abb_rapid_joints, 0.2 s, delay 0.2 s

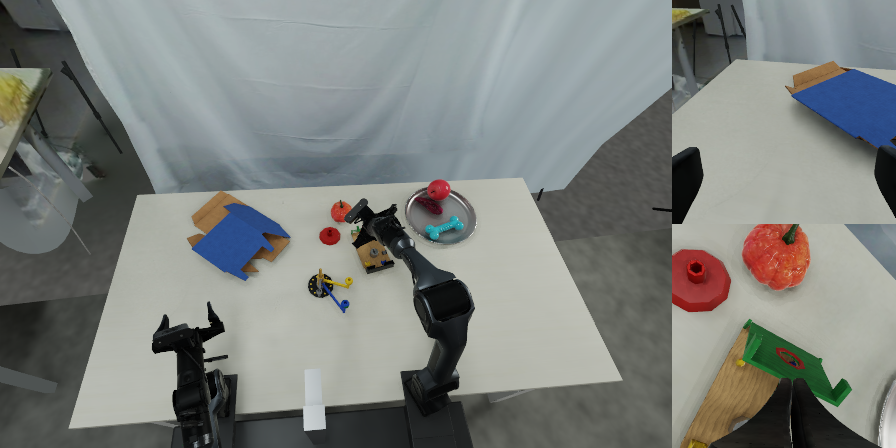R joints -9 105 -73 -14 29 -16, 452 -156 145, 57 6 -82, 58 -73 35, 0. L joints 14 1 -1 -1 21 2, 170 334 171, 92 30 -25, 31 -95 -2, 100. Camera -149 -11 1054, 56 -4 -83, -3 -100 3
T_ROB_R: MoveAbsJ [-8.6,104.9,-72.9,-13.5,29.2,-15.9], vmax, fine, tool0;
T_ROB_R: g_MoveTo 0.0;
T_ROB_L: MoveAbsJ [13.5,1.5,-1.4,-0.7,20.5,1.9], vmax, fine, tool0;
T_ROB_L: g_MoveTo 99.8;

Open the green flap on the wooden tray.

T_ROB_R: MoveAbsJ [-13.0,105.9,-67.7,2.5,22.0,-6.7], vmax, fine, tool0;
